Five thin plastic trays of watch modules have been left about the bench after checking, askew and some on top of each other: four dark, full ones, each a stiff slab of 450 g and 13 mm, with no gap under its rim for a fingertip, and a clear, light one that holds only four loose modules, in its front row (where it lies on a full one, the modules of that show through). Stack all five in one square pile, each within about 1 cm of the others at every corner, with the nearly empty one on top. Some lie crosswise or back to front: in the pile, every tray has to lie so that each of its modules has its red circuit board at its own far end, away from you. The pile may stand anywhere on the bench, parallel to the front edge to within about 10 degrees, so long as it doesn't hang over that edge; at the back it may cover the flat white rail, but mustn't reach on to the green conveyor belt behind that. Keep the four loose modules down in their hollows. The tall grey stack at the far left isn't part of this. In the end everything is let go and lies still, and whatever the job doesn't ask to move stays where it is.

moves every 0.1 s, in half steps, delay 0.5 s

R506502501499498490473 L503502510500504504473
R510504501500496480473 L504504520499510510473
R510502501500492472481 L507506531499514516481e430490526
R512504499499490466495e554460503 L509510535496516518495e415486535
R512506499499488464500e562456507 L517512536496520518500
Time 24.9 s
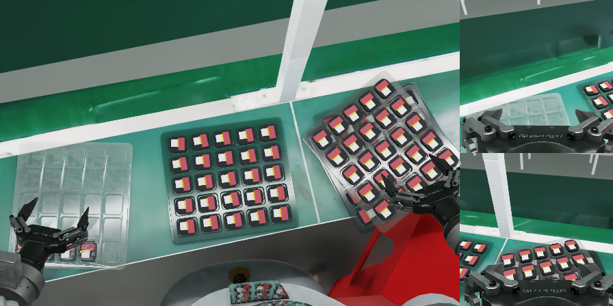C576 R586773313469558575592499539099e599732167 L420776294515562577598500481098e428722149

R508508499497486464500 L513510539498520520500
R508508501497488464500 L513510539498518518500
R506506501499486466500 L513510539498518518500e417480555
R502508500499484466500 L513512539500520520500e414470563
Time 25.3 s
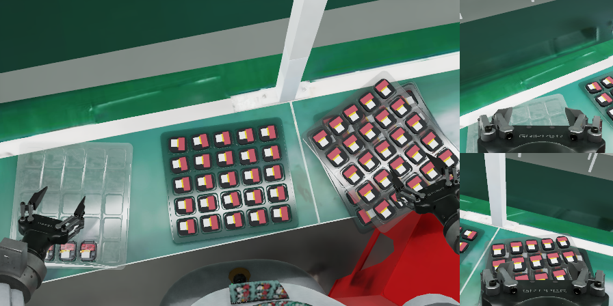C576 R590774313478563574589482542076e604728168 L422777299516564575596509472075e419722153

R506512501499484466500 L517514538498522520500
R500512500497484468500 L517512540498522520500
R502514498497484466500 L514510541500520522500
R498512502499480466500 L517512540500520522500
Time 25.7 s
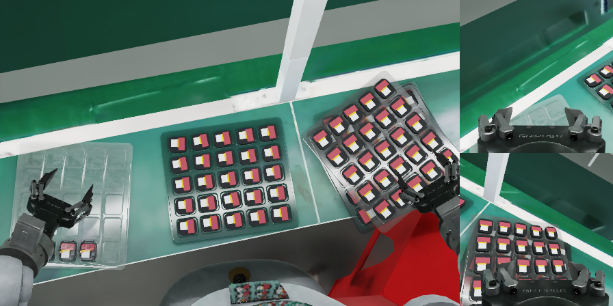C576 R593776313489569572577460550076e615722171 L424778308516567572589522459075e404720164

R498516500497480468500 L519512540500522520500e434454585
R498516498495480469500e522502528 L519512540502524520500e436442593
R496518498495480469500e497526514 L519514540502526522500
R496518502496480472500 L521516540502526522500
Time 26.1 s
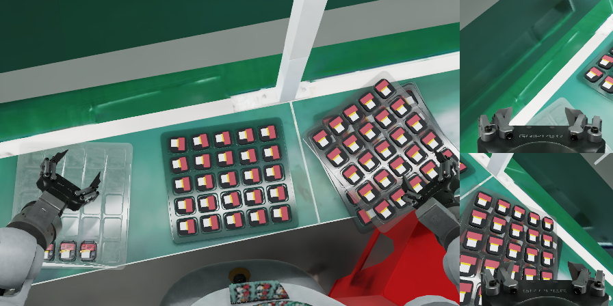C576 R595778314501571571558442558076e624716176 L428781316517570569577535446075e388715178

R494520499496478472500 L520514542502526522500
R496524498494476471500e518502528 L523514540502526524500e483486583
R492526495492476473500e518502530 L522514542504528524500e499528560
R492526495492476473500 L527516538502528522500
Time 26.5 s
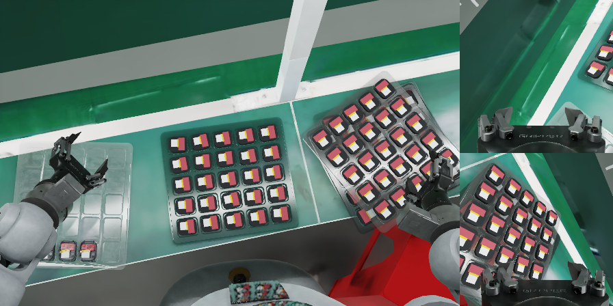C576 R596781314509572569529432567076e632714184 L433783325518572567557547433075e376706199

R488526495492476475500 L531516541502528520500
R486526495492476477500e514504529 L531512541504530520500
R487526493492474477500e503514514 L529514539504530520500
R485526491490478481500 L531516535504530520500
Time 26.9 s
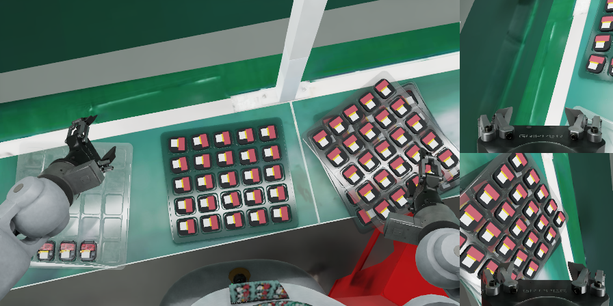C576 R596785314512572569506430572076e635714189 L438785333519574565535557425075e373705213

R485526491489478483500 L531516533504530520500
R480520494491478485500e497516510 L531516531504532520500
R481522490489478487500e486530495 L532514529504532518500
R477522490489482491500 L530516527504532518500
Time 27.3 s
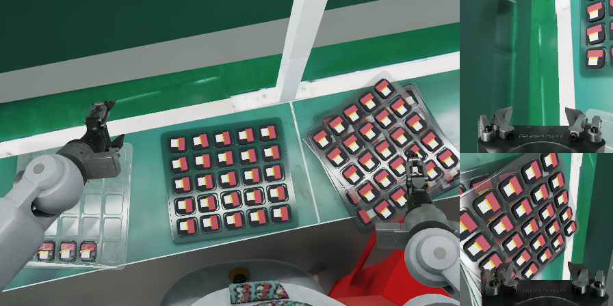C576 R593790313513573567480436574076e640713196 L444788341521575562508562422075e376715222

R479520490489482491500 L528516524502530518500e519528534
R486510495495488494500e487522493 L517510515501518510500e514520519
R488508495496492496500e479530482 L515508513501516508500
R485512491492492497500 L515510513503520510500
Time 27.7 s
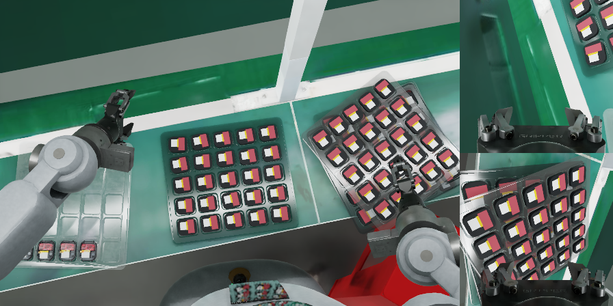C576 R589795311511577563459446573076e641716200 L452792348525576559477564427075e379722231

R484510495492490495500 L519508512503518508500
R490506497496494498500e494512501 L509506507501510506500
R490506497498496500500e492512495 L510506505501510506500
R492506495496496500500 L510506505501512506500
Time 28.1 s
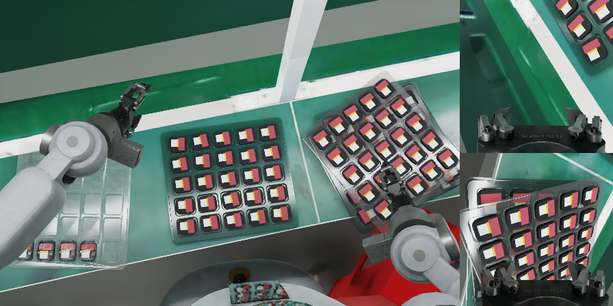C576 R586797309509580560451451572076e640719201 L456793351527578557461563432075e382725236

R490506495496496498500 L510506505499512506500
R490506497496496498500 L507504507501510506500
R490506495496494500500 L507504507502510504500
R492506495 L510506505502510504500
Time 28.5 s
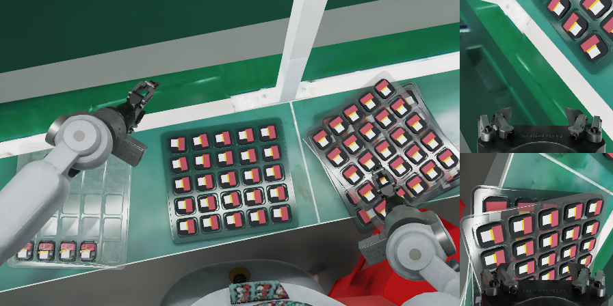C576 R583799308507582557446455571076e638721202 L459795353529578555450562439075e383726240

R494504497498498498500 L505504506502506504500
R496502498 L504502502
hold
hold
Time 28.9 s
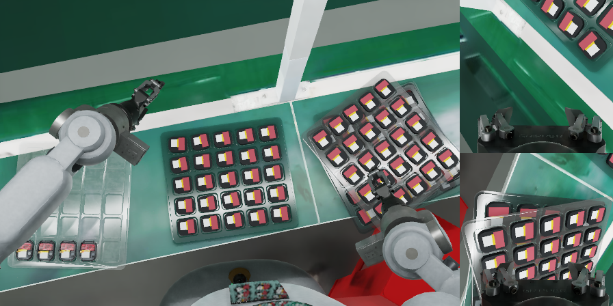C576 R581800307506583555443457570076e638723203 L461796353530579553443560443075e384727242

hold
R484506495496494500500 L512506503501516506500
R471512487490488499500 L525512508503532512500
R465512487490488499500 L531512513503534514500
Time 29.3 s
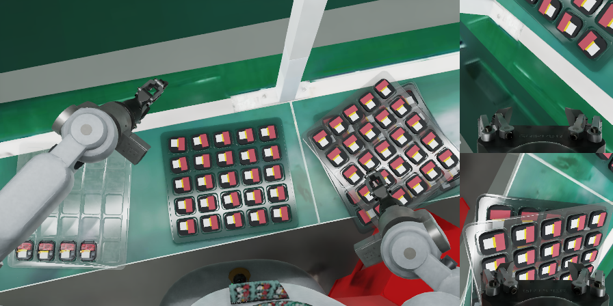C576 R581800307506583555442458570076e638723204 L462796354530579553442560445075e385727243

R463510489490490501500 L529512511505534514500
R459510486490492501500 L528514506505534512500
R459510488490492501500 L528514504503534512500
R455510486490492503500 L528512504503534512500
R457508488492494505500 L528510504503534512500
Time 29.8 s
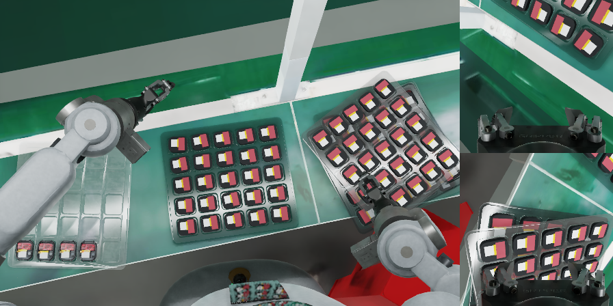C576 R576802305504586551438462569076e638726206 L466798355534581548428555458075e386727247

R453508486492494505500 L524514500501536512500
R455508486492496505500 L526512498501536510500
R451506488492496505500 L522512498501534510500
R451506486492496505500e484528527 L524510496501534510500
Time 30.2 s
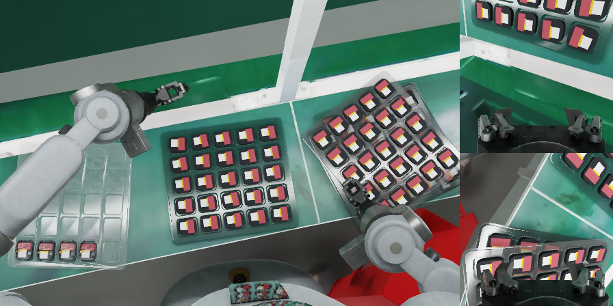C576 R568805301500590544434467567076e635732210 L473800356538583541415549481075e389728253

R449506488493498507500e484526527 L523510494501536510500e506464545
R451506486493498507500 L523510492501536510500e499436558
R447506483491500507500 L515512493501536512500
R447504485493500507500 L513512491501536512500
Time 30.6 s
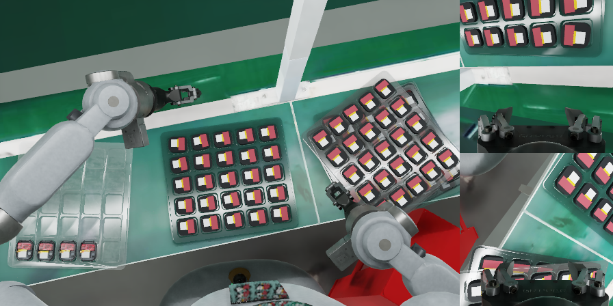C576 R558806298495593537433470567076e631739213 L478803355540586532409541505075e391726260

R445504489495500508500e476526524 L515512489501536512500
R447504485493502507500e479524528 L513510487499536512500e526414567
R447504485493500507500 L513510487499536512500e535420563
R445502487493502507500 L509508493501536512500
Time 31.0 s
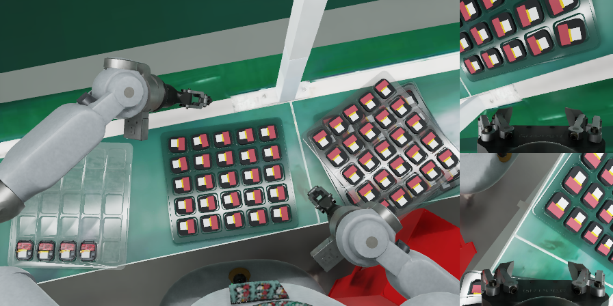C576 R548807295491594532433470568076e626745217 L483804353542588521411534531075e393716271

R445502487495502508500 L511510487499536510500
R443502487495502510500e476520520 L513510485497536510500e546448546
R445504485495504510500e478518522 L511508487497536512500e552448547
R447502489497504508500 L509506489499536512500
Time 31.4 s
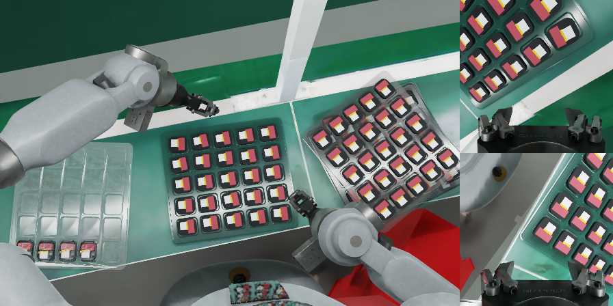C576 R536808291485595527436470570076e620751221 L488806350538592509422527557075e399700285

R445502487497502508500 L509506487499536510500
R445502487495504508500 L511506485497536510500e563454538
R445502487495504510500e471518514 L511506487497536510500e573446538
R443502489497504510500e473516510 L505504488499536510500
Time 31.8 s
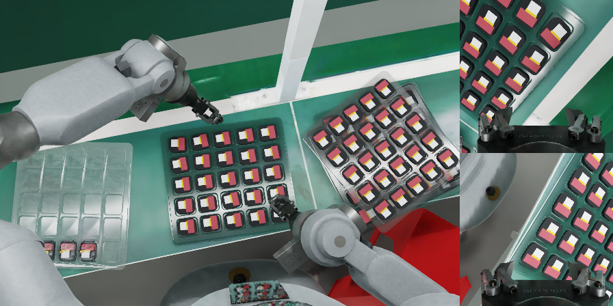C576 R525808289480595525439468573076e613756223 L491808347532595498439522576075e409689294

R468502495 L499504494499520506500
R470500493500502504500 L505502494499516506500e547470516
R468500495499504506500 L505504490497522508500e559466519
R464500493499502506500 L509500491497524506500
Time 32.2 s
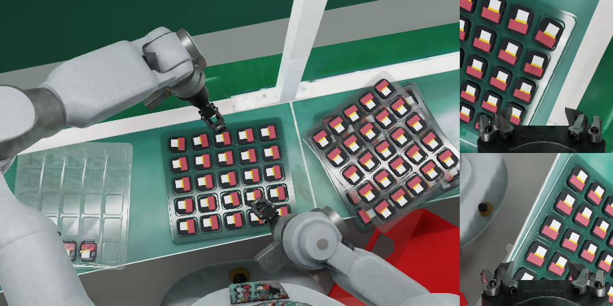C576 R515808286475594523443466575076e607760224 L494809343525596489458521588075e419683300

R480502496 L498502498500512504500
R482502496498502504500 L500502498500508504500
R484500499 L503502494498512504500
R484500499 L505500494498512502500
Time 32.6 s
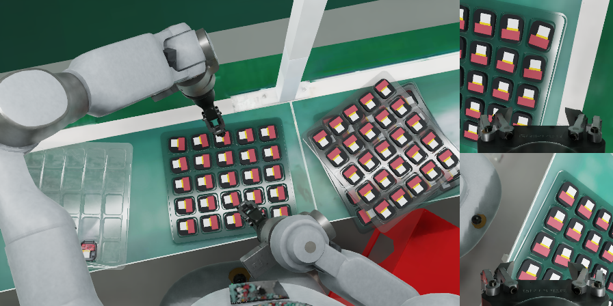C576 R508808285472593524446464576076e603762225 L495810341517597484473520594075e429677304

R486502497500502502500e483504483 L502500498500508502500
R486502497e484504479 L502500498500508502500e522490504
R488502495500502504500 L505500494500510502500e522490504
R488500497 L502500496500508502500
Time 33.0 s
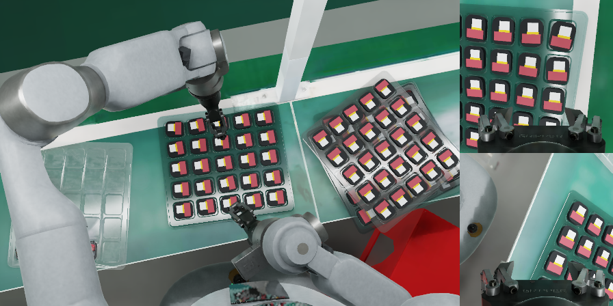C576 R504808285470593523448464577076e600763224 L495810340513597482481521596075e435675306

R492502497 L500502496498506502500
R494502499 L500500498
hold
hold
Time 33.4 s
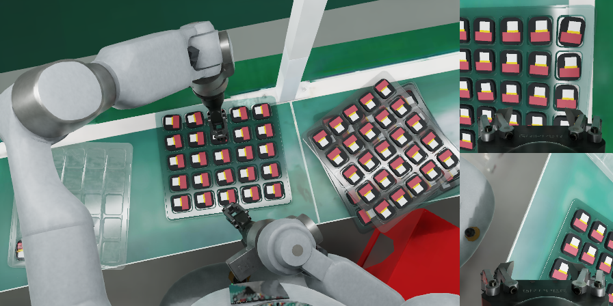C576 R501808284469592524449462578076e597764222 L496810339510598481487520597075e439674307

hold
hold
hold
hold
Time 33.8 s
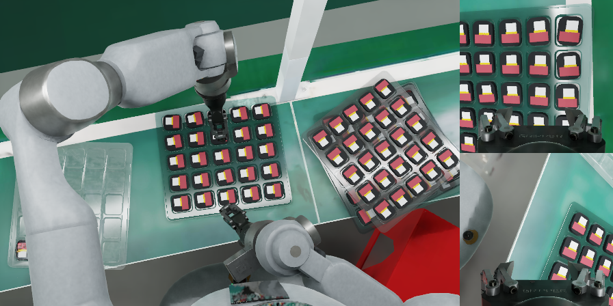C576 R500808284468592524449462578076e597764222 L496810339509598480489521597075e441674307

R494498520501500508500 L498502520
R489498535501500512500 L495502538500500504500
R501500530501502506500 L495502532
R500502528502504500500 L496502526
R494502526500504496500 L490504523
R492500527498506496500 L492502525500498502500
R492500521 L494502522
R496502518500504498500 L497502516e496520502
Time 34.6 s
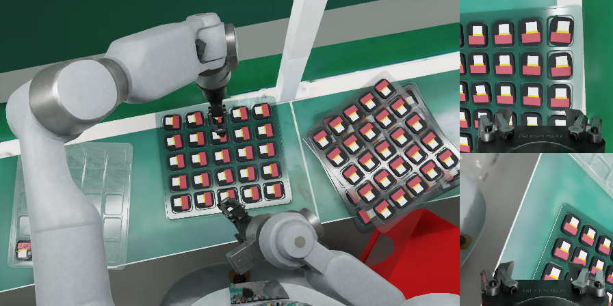C576 R498808289463590524452459578076e596765223 L495810344507598480489521597075e444675308

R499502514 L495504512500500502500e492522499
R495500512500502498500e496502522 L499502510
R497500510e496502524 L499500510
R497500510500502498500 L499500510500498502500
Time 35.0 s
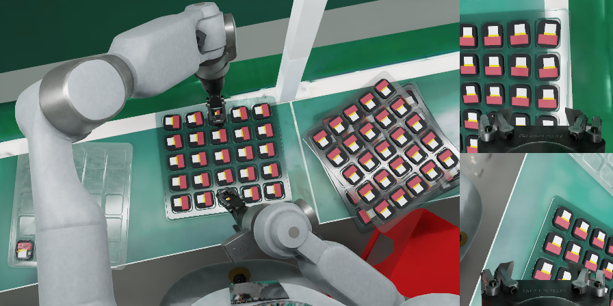C576 R497808293466591525453461579076e593766226 L494810348506598480488521597075e445677308

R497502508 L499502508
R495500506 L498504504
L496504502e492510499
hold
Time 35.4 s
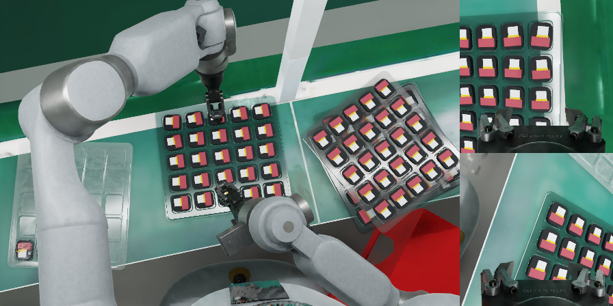C576 R496808296468591526454461580076e591767229 L493810351505598480488521597075e445679308

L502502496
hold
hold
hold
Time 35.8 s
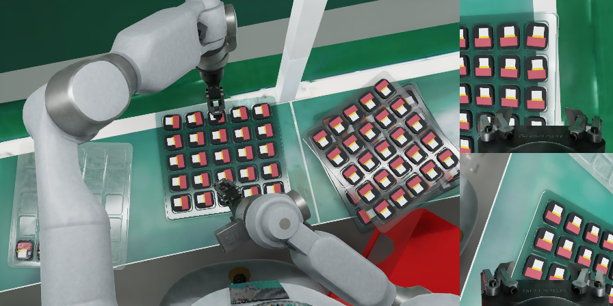C576 R496809297469591526455462581076e590767231 L493810352504598480488520597075e446680309

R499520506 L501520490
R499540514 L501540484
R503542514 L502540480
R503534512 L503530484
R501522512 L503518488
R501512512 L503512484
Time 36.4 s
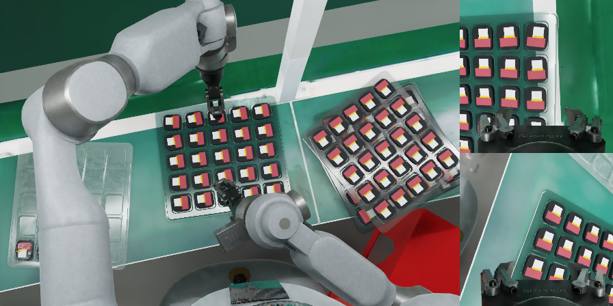C576 R495811298468591526455461580076e590767231 L493813351505598480487520597075e445682308

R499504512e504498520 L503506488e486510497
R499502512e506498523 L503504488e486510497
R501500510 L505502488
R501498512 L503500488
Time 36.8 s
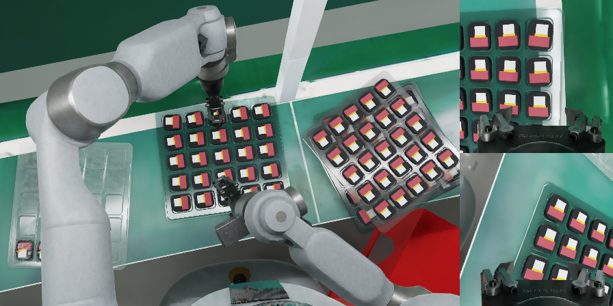C576 R496817300469592526455462581076e590767231 L493819348504598480488521597075e445685308

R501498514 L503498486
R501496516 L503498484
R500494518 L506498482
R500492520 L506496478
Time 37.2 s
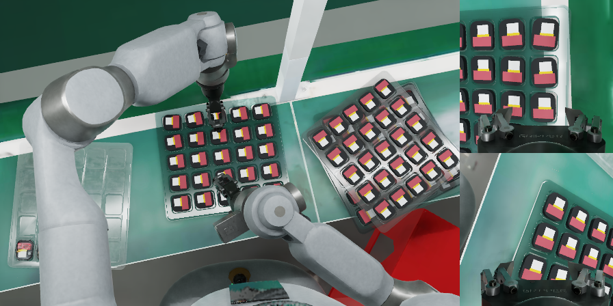C576 R495817301468592525455462581076e591767233 L493819347505598480487520597075e443686308

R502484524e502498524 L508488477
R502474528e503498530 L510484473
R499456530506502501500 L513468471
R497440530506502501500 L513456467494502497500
